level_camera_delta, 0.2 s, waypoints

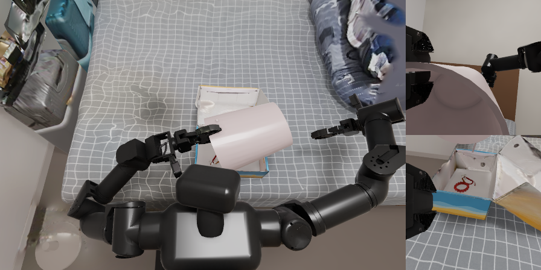R 519 938 436, -71 70 4, 70 70 15, 0. L 69 780 377, 96 -10 26, 12 99 -8, 12. Camera 1757, 1 91 42, 100 -2 0

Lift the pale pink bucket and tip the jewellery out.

R500500500500500500501 L441465488503501510488
